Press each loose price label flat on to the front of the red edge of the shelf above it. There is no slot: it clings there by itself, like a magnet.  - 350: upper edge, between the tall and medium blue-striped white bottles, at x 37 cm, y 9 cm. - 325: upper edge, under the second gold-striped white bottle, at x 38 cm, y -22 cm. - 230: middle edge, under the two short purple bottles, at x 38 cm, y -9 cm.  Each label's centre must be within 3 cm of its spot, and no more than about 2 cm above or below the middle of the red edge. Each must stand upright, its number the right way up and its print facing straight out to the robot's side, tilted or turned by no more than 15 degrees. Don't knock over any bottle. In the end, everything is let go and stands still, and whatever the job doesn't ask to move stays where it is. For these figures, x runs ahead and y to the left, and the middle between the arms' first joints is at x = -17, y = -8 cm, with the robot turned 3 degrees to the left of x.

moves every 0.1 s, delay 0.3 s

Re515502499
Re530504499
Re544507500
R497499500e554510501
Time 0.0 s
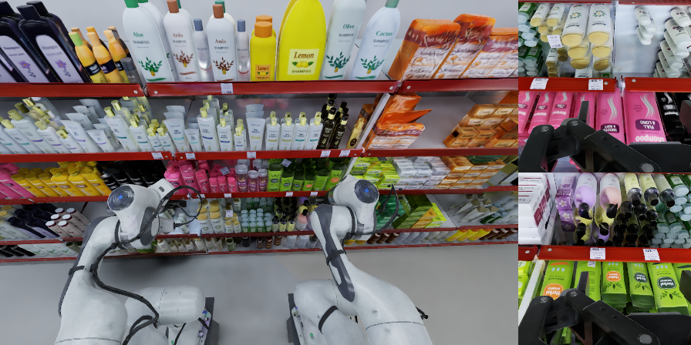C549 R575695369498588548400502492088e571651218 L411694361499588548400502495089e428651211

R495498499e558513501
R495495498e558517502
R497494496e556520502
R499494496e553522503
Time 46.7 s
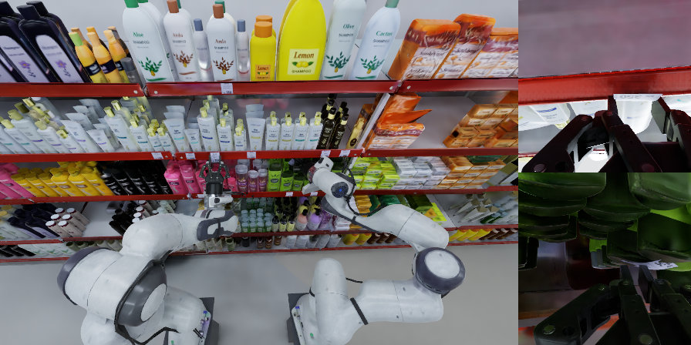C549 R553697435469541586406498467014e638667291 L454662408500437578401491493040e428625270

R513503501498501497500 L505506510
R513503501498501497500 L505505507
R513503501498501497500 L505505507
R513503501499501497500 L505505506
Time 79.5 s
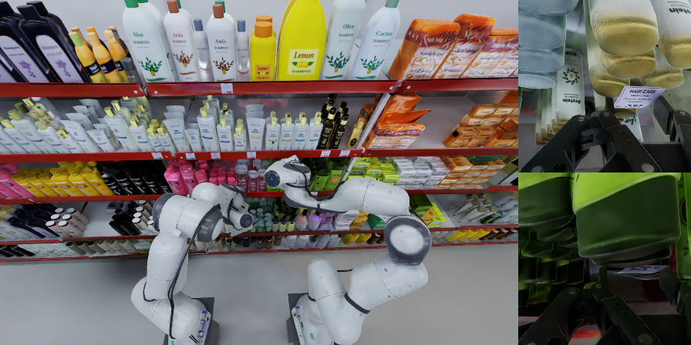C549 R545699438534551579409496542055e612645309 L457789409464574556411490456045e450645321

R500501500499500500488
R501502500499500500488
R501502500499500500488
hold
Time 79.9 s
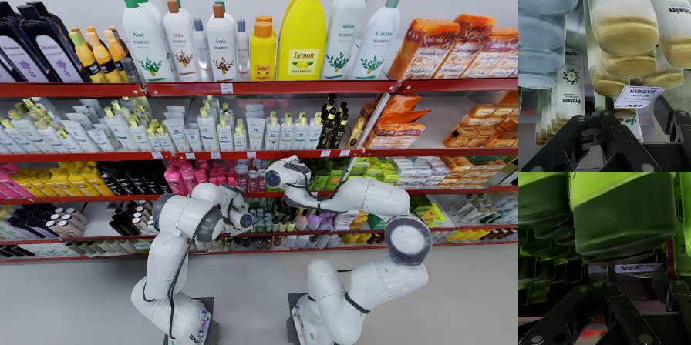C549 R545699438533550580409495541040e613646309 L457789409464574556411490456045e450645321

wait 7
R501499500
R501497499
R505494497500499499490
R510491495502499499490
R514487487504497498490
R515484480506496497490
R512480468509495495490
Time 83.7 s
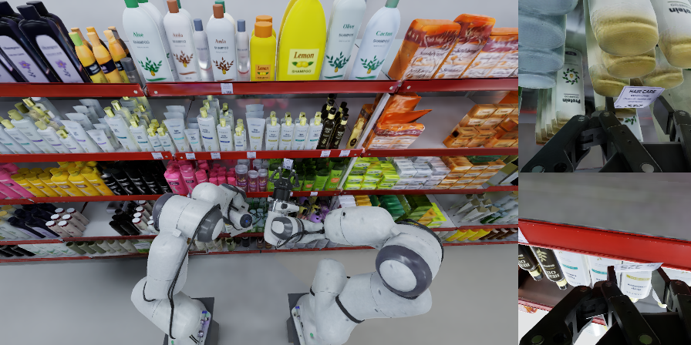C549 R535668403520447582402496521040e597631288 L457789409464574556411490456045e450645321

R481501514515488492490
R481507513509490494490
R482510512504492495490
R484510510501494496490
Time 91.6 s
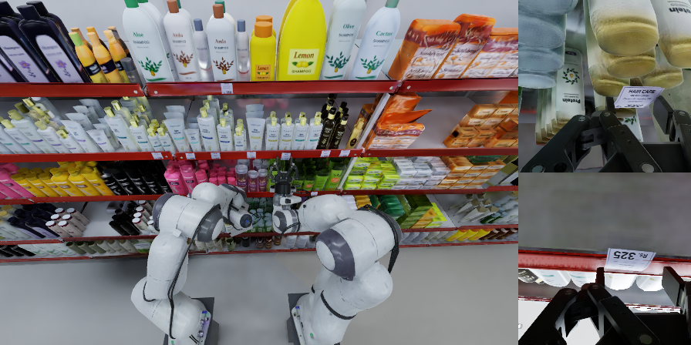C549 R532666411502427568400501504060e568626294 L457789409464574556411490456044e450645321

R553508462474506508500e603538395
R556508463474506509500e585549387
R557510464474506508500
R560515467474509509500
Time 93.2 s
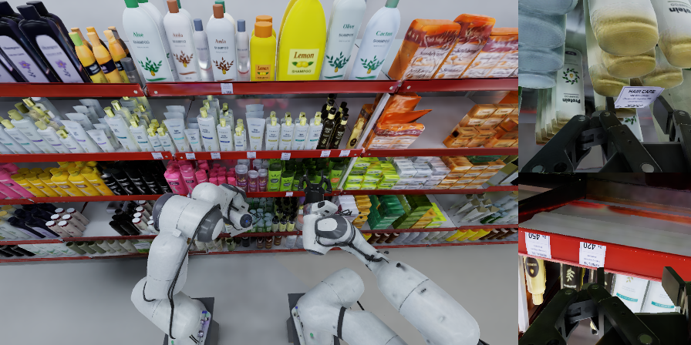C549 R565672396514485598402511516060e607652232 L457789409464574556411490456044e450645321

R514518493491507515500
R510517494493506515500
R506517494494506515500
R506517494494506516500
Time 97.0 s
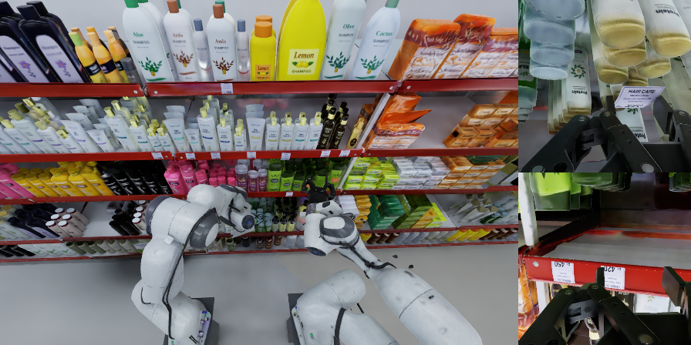C549 R571678393522500598402500522060e604654228 L462781404466574558408487462044e448639313

L516469490488539523490
L518471491488540523490
L519472493489541523490
L519473494491542523490
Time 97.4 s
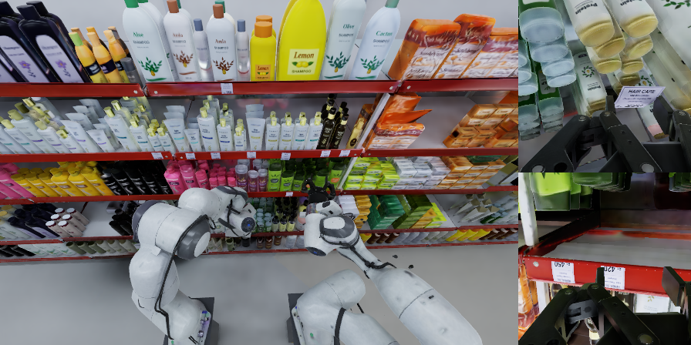C549 R571678393522500598402500522060e604654228 L466773400470574560406466495044e444634305

L519474496493542524490
L520475497494543524490
L520476498494543524490
L522476499495543524490
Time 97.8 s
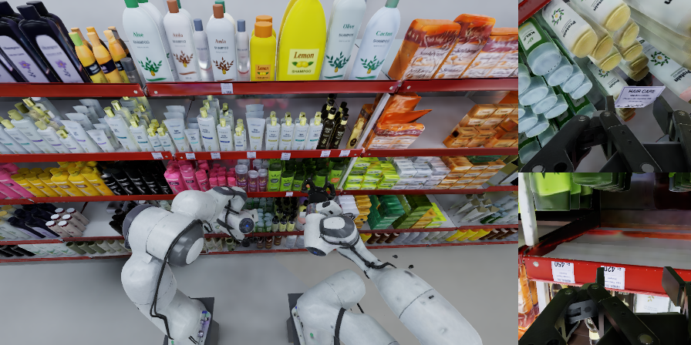C549 R571678393522500598402500522060e604654228 L471768397477576561423447537044e442631300

L523475501496543524490
L525474504498543525490
L527473507499543525490
L530472510501544525490
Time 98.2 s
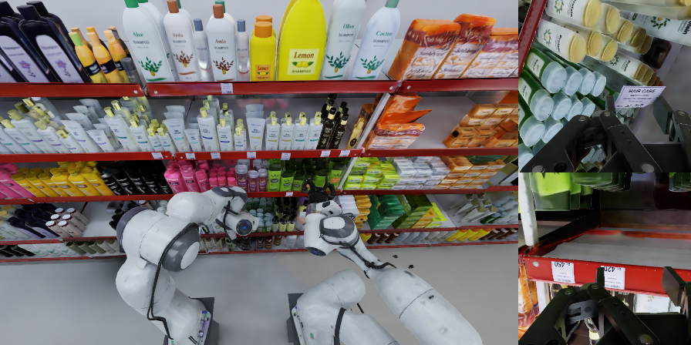C549 R571678393522500598402500522060e604654228 L476764395485576563461437567044e440630297

L533472513501544525490
L533472516502544525490
L533473517503543525490
L530475519504543525490
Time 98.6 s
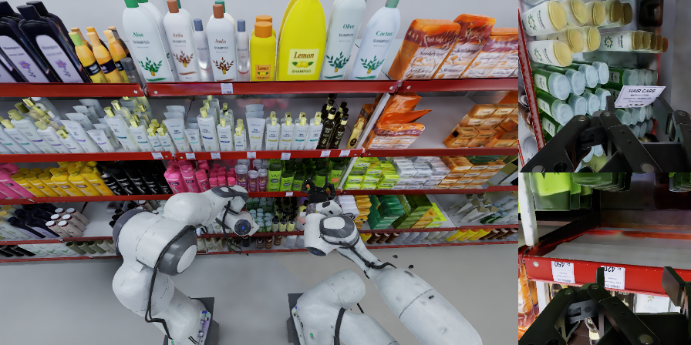C549 R571678393522500598402500522060e604654228 L481761394492576564503436576044e439629295

L528477521505543525490
L526480523506543525490
L524483525507543525490
L521487527507541525490
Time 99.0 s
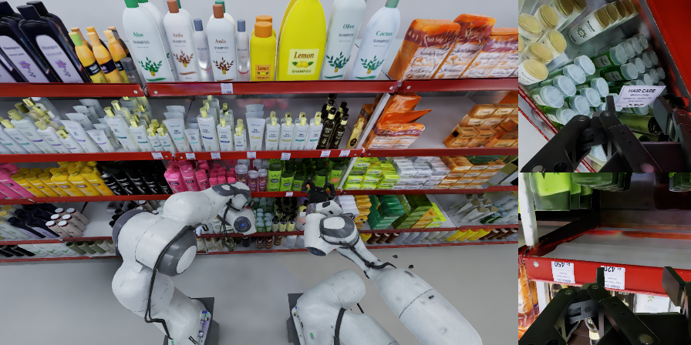C549 R571678393522500598402500522060e604654228 L489756396501575566550443565044e439629295

L519491528506539524490
L516494526504532520490
L514496524503525515490
L510497521502516509490
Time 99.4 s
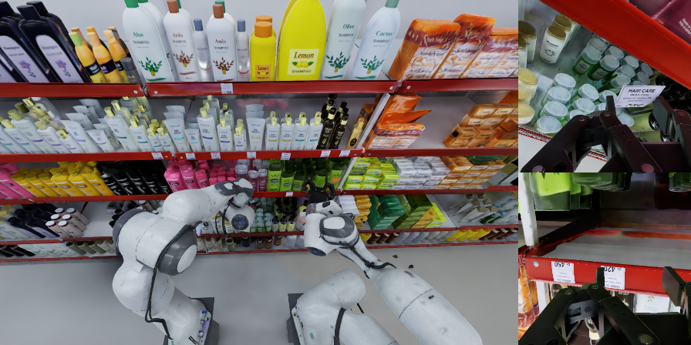C549 R571678393522500598402500522060e604654228 L495751399510573568585458533044e439629295

L508497518501510505490
L506497516501506502490
L505496514500504501490
L504496514500503501490
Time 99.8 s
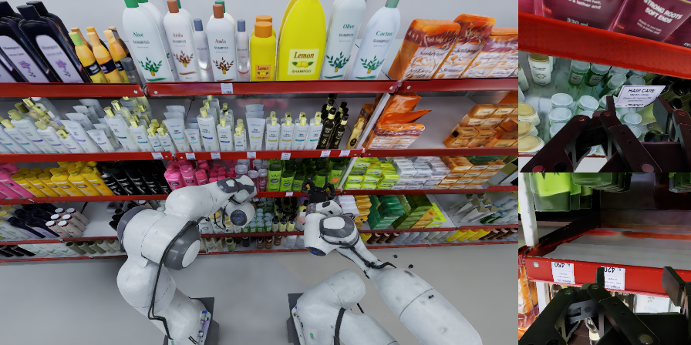C549 R571678393522500598402500522060e604654228 L498751402515573567596473508044e440630298

L504496514
L503497513
L503499509
L502501504
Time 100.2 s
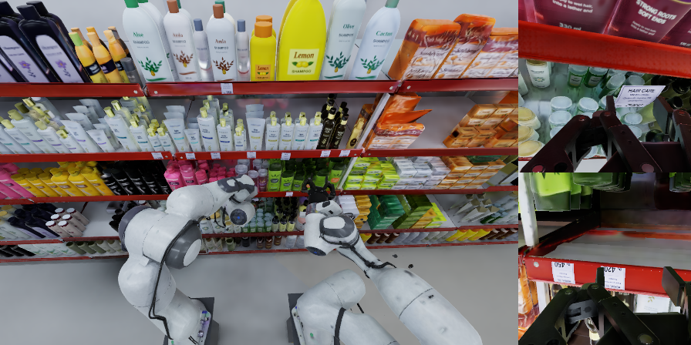C549 R571678393522500598402500522060e604654228 L498751403516573567597475504044e441630299

L502501501
hold
L500499498
L499498498
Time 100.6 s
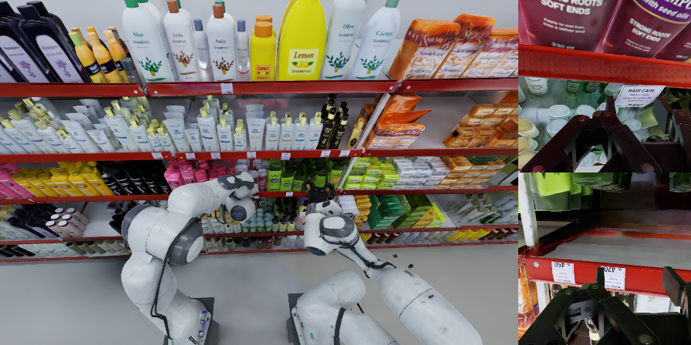C549 R571678393522500598402500522060e604654228 L499750406517573567597476502044e442631301

L499498498
L499498500
L499498501
L499498505
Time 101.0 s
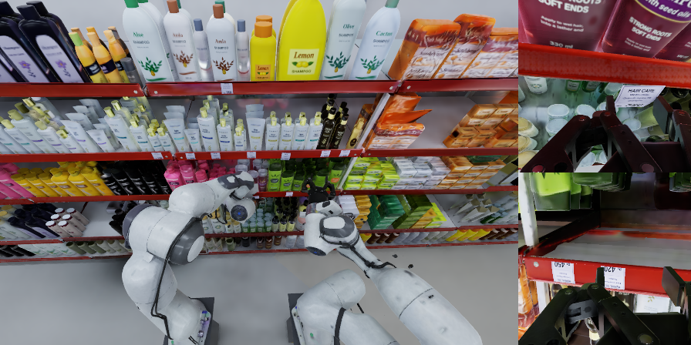C549 R571678393522500598402500522060e604654228 L499750407517573566597476502043e442632301

L499498509
L499498509
L499499510
L499501511
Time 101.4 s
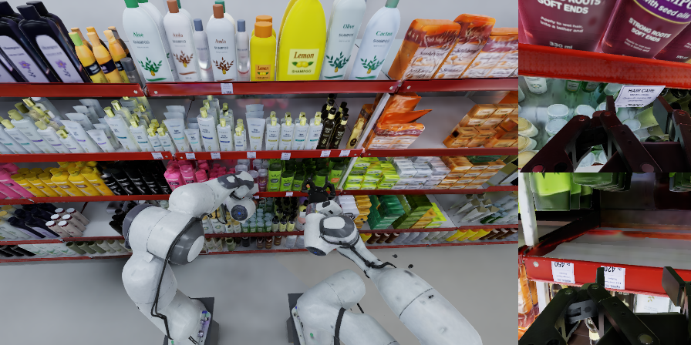C549 R571678393522499598402500522060e604654228 L500750407517573566597476503043e442632302

L500502510
L500503510
L501503510
L501503509
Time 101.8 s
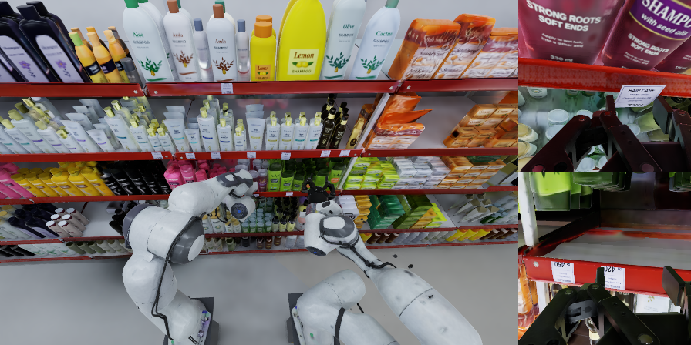C549 R571678393522499598402500522060e604654228 L499749409517573567597475503043e442632302

L501503508
L500503506
L499502506
L499501506
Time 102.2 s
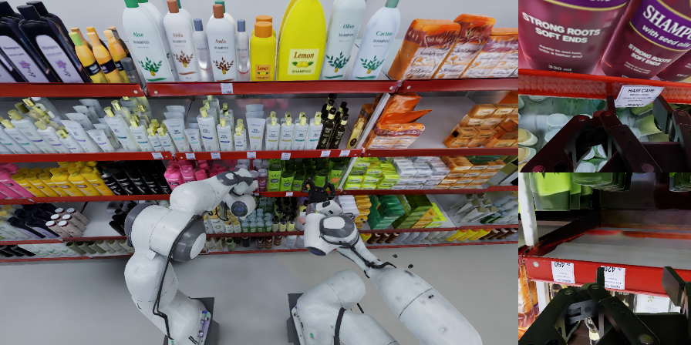C549 R571678393522499598402500522060e604654228 L499749411517573567597475503043e442632303

L499501506
L499501506
L499501506
L499501506
L498500506
L498500506
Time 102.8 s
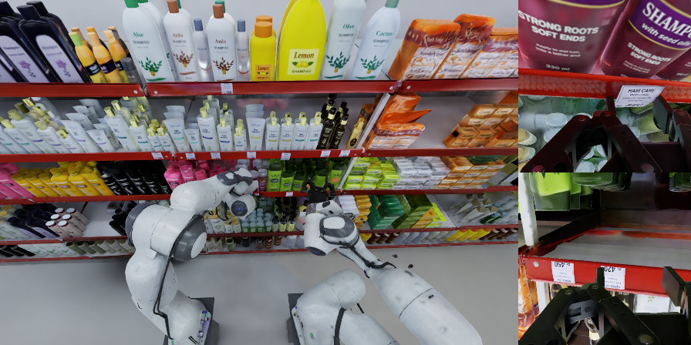C549 R571678393522499598402500522060e604654228 L500749411517573566597475502043e443633304

L498499506
L498499506
L498499506
L498500505
L499500504
L499500504
L499500504
L499500504501499501518
L499500504501499501518
L499500504501499501518
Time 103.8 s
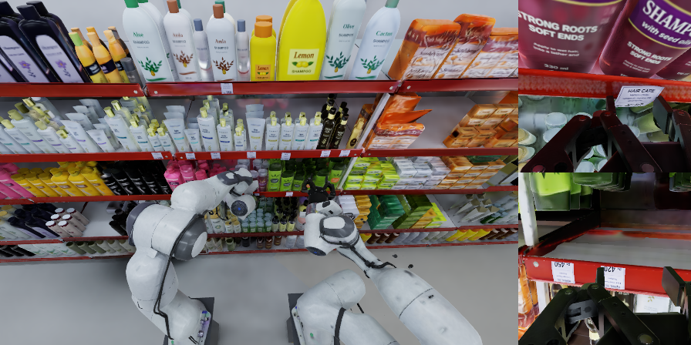C549 R571678393522499598402500522060e604654228 L500750411517573566597475502043e443633304

L499500502501499501508
hold
hold
hold
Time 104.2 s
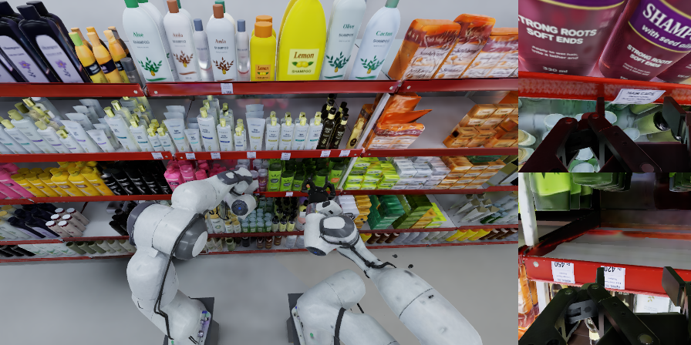C549 R571678393522499598402500522060e604654228 L500750412517573566597475502061e443633305

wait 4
L499499498
L499499495
L499495486
L498491477
L498482464
L498472450
L496464440
L493459434
L490466442
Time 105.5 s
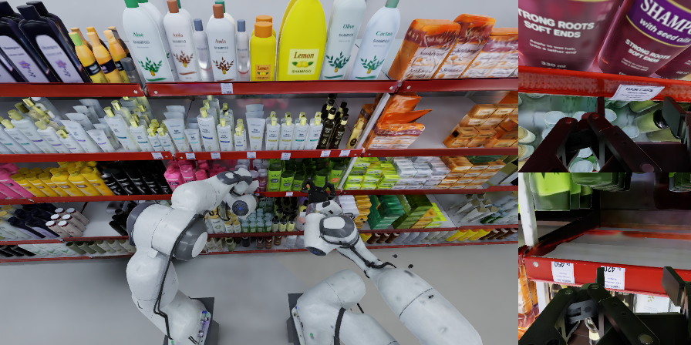C549 R571678393522500598402500522060e604654228 L501750410517574565597475503061e442632303

L489475452
L490484462
L492490469
L495494474
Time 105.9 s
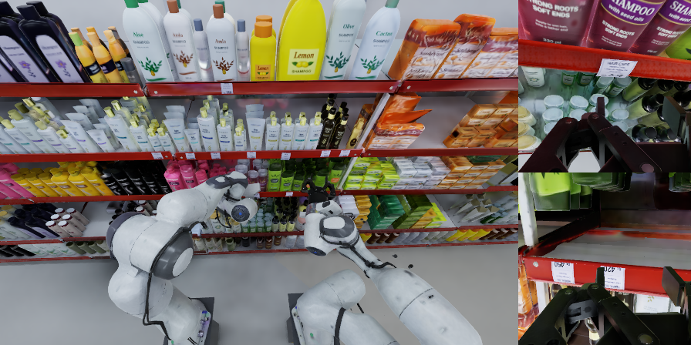C549 R571678393521500598402500521060e604654228 L502741399517574566597475503061e437628292

L496496477
L497496479
L497496480
L497495481
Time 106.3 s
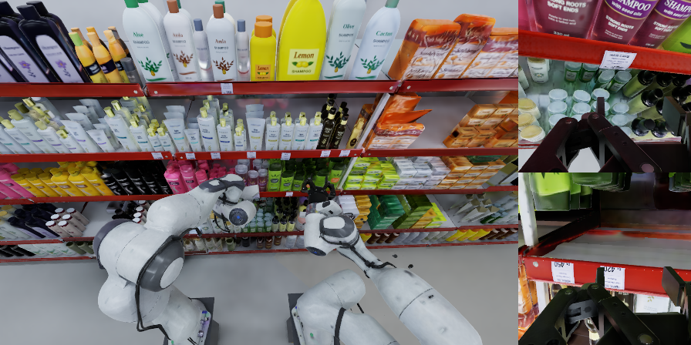C549 R571678393521500598402500521060e604654228 L500738395517573566597475503061e434626286

L497495481
L497494483
L497493487
L497493493
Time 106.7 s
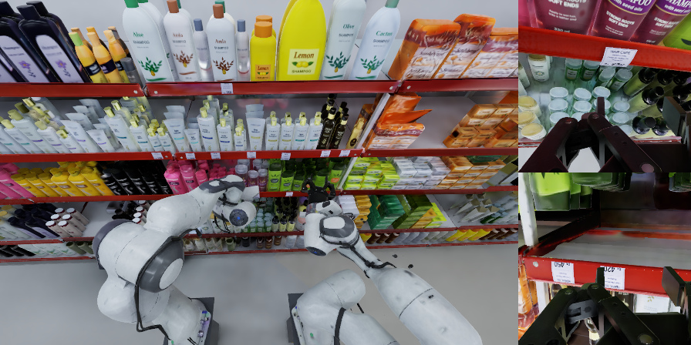C549 R571678393521500598402500521060e604654228 L500739394517574566597476503061e434626286

L497496498
L499499501
L500502503
L501503504
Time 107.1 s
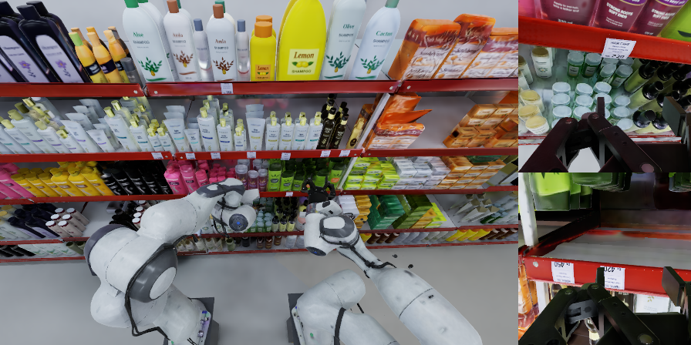C549 R571678393521500598402500521060e604654228 L500737389516573567597476503061e431625282

L501503504
L501503504
L501503504
L501503504
L501503504
L501503504
L502503503
L502502503
L502501502
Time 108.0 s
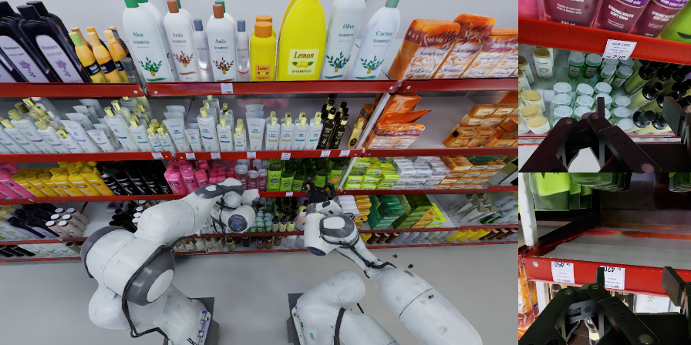C549 R571678393521500598402500521060e604654228 L499737389516573567597476503061e430625281

L502500501
hold
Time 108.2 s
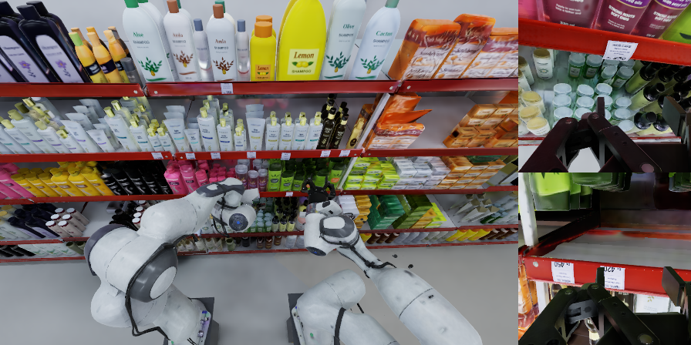C549 R571678393521500598402500521060e604654228 L499738390515573567597477503061e431625282

done
